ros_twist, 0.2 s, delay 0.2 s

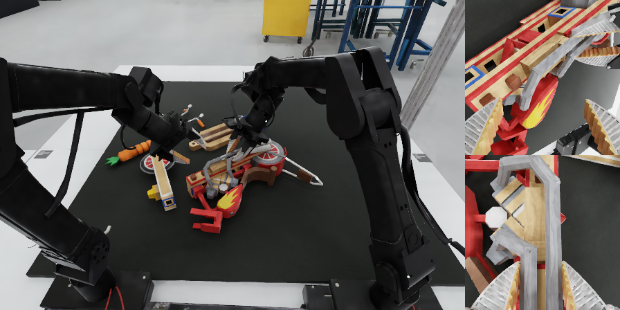R 334 20 115, -26 52 -81, 82 57 10, 27. L 282 125 160, 18 -64 -75, 14 -74 66, 60. Camera -195 -3 566, 75 4 -66, 4 -100 -1

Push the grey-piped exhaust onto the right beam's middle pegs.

right_twist: {linear: {x: 0.011, y: 0.026, z: 0.055}, angular: {x: 0.16, y: -0.07, z: -0.01}}
right_gripper: {position: 0.042}
left_twist: {linear: {x: 0.074, y: 0.129, z: -0.046}, angular: {x: 0.60, y: 0.51, z: 0.27}}
left_gripper: {position: 0.059}
